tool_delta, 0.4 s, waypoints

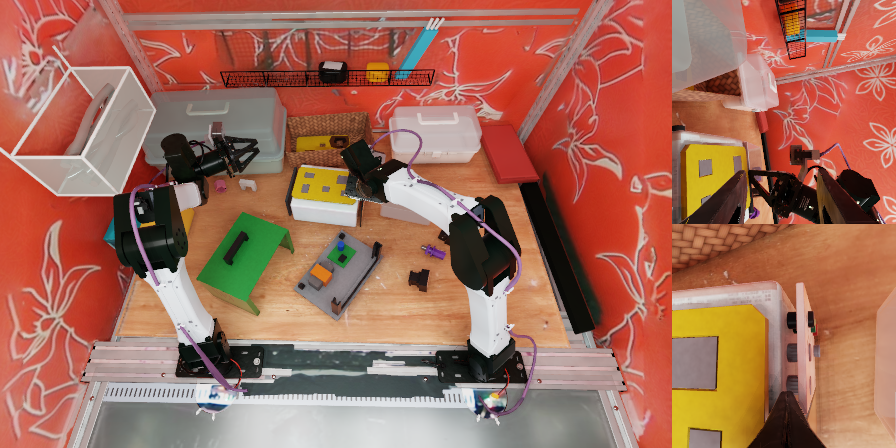R 58 750 559, -7 82 56, 97 19 -16, 0. L -228 645 618, 87 1 49, 10 -98 -15, 35. Camera 845, -2 86 51, 100 2 0

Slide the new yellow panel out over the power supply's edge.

R499502501500499499500 L457422487497490477501
